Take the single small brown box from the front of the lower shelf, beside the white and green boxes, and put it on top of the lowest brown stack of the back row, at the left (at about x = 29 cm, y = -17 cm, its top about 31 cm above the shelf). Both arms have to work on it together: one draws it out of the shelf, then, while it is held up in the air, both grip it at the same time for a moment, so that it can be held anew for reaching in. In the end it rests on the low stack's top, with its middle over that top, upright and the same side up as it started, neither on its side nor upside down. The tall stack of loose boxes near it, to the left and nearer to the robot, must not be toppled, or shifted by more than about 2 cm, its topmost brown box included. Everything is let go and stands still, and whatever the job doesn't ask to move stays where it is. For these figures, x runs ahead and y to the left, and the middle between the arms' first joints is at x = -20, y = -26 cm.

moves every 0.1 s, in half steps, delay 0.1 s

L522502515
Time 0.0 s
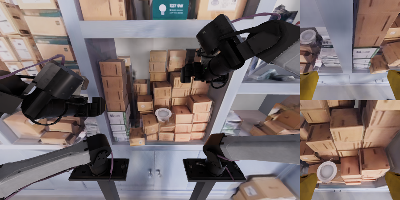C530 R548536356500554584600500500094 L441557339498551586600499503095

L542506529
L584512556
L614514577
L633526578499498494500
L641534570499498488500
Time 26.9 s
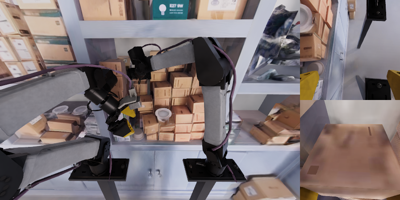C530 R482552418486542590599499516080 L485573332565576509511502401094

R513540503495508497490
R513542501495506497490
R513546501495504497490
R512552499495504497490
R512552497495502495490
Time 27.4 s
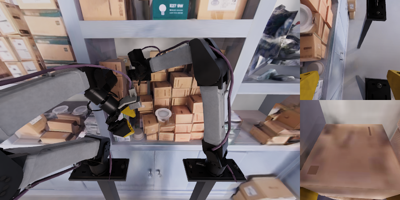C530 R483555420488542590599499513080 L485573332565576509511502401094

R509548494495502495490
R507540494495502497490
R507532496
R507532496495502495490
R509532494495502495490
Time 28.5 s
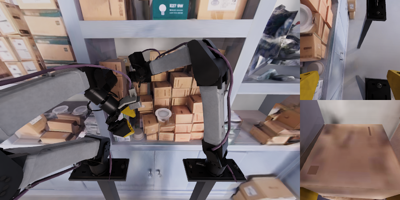C530 R483557420488541591599500513080 L485573332565576509511502401094

R509534494492502494490
R509534494492502494490
R508532492492502494490
R508532492492502494490
R508532492492502494490
R508532492492502494490
R508532492492502494490
R508532492494502493490
R509528494495500495490
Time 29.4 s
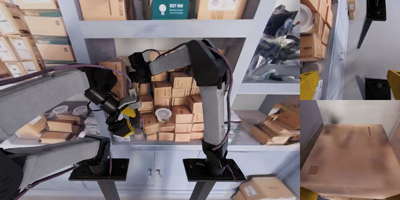C530 R483558420489541590599500512080 L485573332565576509511502401094

R509526494495500495490
R507526494495500495490
R506524492492500494490
R506524492492500494490
R506524492492500494490
R506524492492500494490
R506524492492500494515
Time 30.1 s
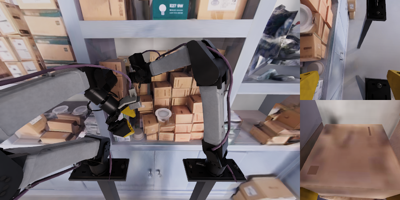C530 R483558420489541591599500512080 L485573332565576509511502401094

R506524492492500494515
R506522492494500493511
R505518495495500495500
R503510497
hold
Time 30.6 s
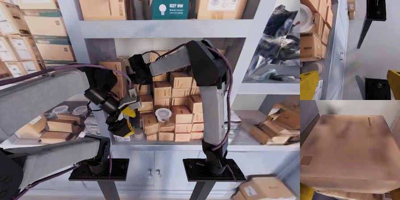C530 R484561419490544589599498512093 L485573332565576509511502401094

R497494495
R493488489
R493480479500498500500
R495468470502496500500
R500454459502488501500
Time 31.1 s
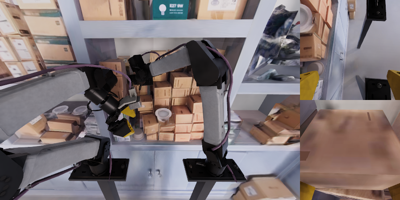C530 R484562418492546589599496511093 L485573332565576509511502401094

R505442447505480505500
R518436438505470505500
R520434437506464507500
R522438431508462506500
R520444423510464508500
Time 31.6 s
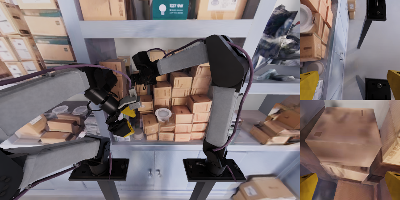C530 R489556406481547586597497523093 L485573332565576509511502401094

R526448413515468509500
R526446407519472510500
R520444415519478512500
R510444423519480512500
R499450447517484510500
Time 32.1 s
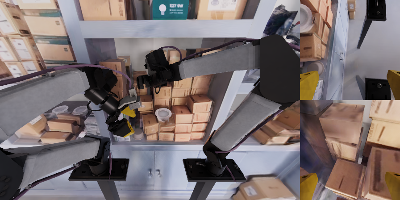C530 R499552389470542586594498534093 L485573332565576509511502401094

R499462461515488509500
R495470479512490507500
R493472487510492506500
R490468494510492506500
R490466494510494506500
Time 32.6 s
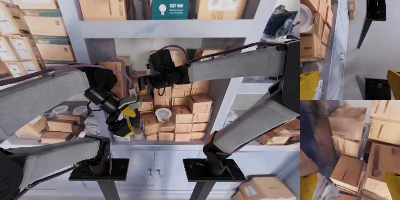C530 R500552385468540586593498536093 L485573332565576509511502401094

R490466494510494506500
R490466494510494506500
R490466494510494506500
R490466494510494506500
R491468496510494506500
R493474498508496506500
R494482499505496505500
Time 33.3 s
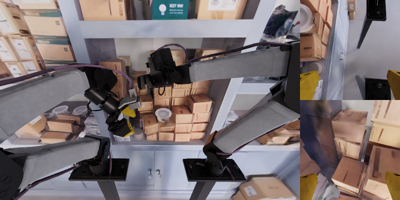C530 R499549384466537586593498538093 L485573332565576509511502401094

R494490499
R496492499
R496494499
R496494499
R496494499
R496496499
R496496499
R496496499
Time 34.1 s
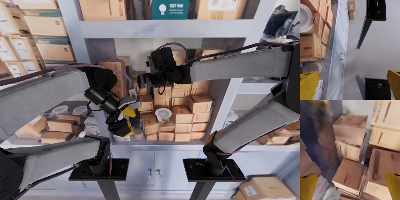C530 R499548385465536587592498538093 L485573332565576509511502401094

R496496499
R496498499
R498498499
hold
hold
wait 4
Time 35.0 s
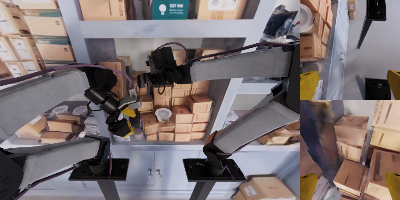C530 R499548384464535586592498539093 L485573332565576509511502401094

hold
hold
hold
hold
hold
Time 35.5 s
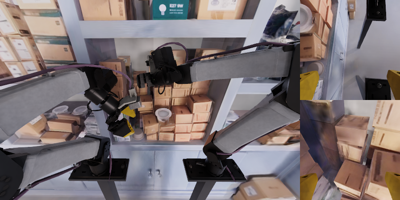C530 R499548384463535586592499540093 L485573332565576509511502401094

done
